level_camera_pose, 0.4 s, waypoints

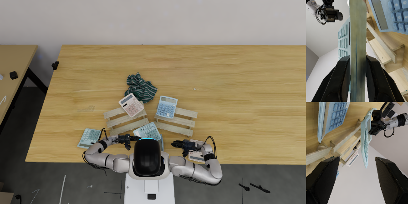R 126 1042 321, -92 31 24, -39 -78 -49, 46. L -90 1076 367, 99 12 11, -16 88 46, 16. Camera 1192, 0 86 51, 100 0 0
R531761330408531524461422451046 L477769342599512511484588546016

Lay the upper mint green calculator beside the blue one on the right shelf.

L487770339595526482486585550000
